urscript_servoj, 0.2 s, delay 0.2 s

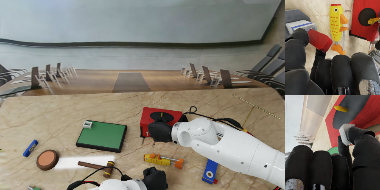R joints -48 -49 20 -92 -127 -19 -10, 520 -63 130, 59 -14 -79, -23 -97 1, 10, tips 14 -135 183, 14 -155 183, -3 -130 114, 11 -124 105, 25 -126 96. L joints 69 -49 -17 -118 112 -19 -24, 308 -2 79, 36 21 -91, 43 -90 -4, 24, tips -14 138 201, -13 162 187, -25 138 99, -4 131 97, 12 130 94. Camera 33 23 810, 70 -2 -71, -5 -100 -2
servoj([-0.8318, -0.8571, 0.3457, -1.6049, -2.2172, -0.3296, -0.1699]) # right
rq_move(230) # right
set_thumb([0.014, -0.135, 0.183]) # right
set_index([0.014, -0.155, 0.183]) # right
set_middle([-0.003, -0.130, 0.114]) # right
set_ring([0.011, -0.124, 0.105]) # right
set_little([0.025, -0.126, 0.096]) # right
servoj([1.2100, -0.8627, -0.3047, -2.0676, 1.9503, -0.3367, -0.4179]) # left
rq_move(195) # left
set_thumb([-0.014, 0.138, 0.201]) # left
set_index([-0.013, 0.162, 0.187]) # left
set_middle([-0.025, 0.138, 0.099]) # left
set_ring([-0.004, 0.131, 0.097]) # left
set_little([0.012, 0.130, 0.094]) # left

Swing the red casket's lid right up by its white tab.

rq_move(247) # right
servoj([1.2127, -0.8503, -0.3247, -2.1379, 1.9111, -0.3567, -0.4822]) # left
rq_move(182) # left
set_thumb([-0.015, 0.138, 0.201]) # left
set_index([-0.014, 0.163, 0.188]) # left
